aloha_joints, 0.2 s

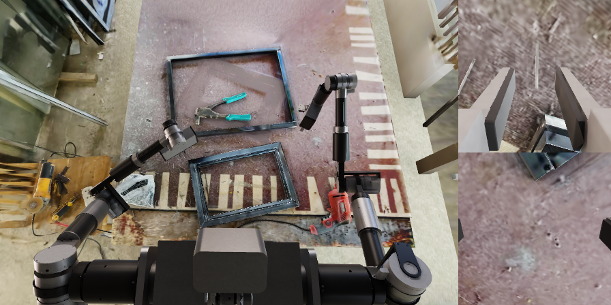R joints 148 -82 -100 -64 15 120 -58, 596 -323 98, 0 0 -100, 90 -44 0, 82. L joints -119 -83 144 -103 -30 113 -96, 458 201 32, 0 0 -100, 56 -83 0, 24. Camera 75 8 1193, 32 -1 -95, 2 -100 1
[-2.079, -1.451, 2.515, -1.790, -0.517, 1.966, -1.667, 0.29, 2.591, -1.424, -1.753, -1.110, 0.267, 2.101, -1.006, 1.00]

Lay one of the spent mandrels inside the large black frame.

[-2.063, -1.454, 2.506, -1.786, -0.506, 1.954, -1.660, 0.27, 2.591, -1.424, -1.753, -1.110, 0.267, 2.101, -1.006, 1.00]
